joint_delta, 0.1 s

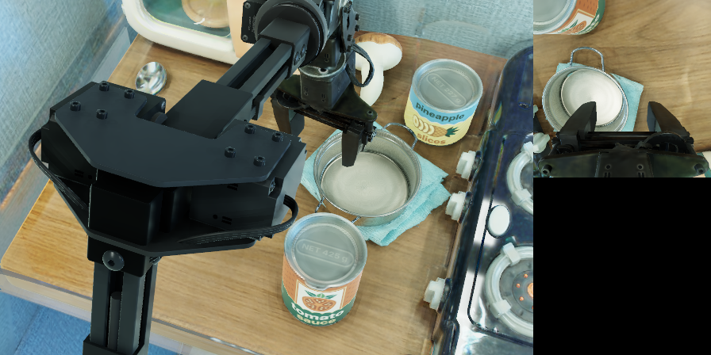R joints 2 27 -3 -4 65 12, 388 4 66, -3 -9 -100, 15 98 -9, 50. Camera 11 -97 609, 50 20 -84, 38 -92 0

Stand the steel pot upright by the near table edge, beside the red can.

R499500504494494496500
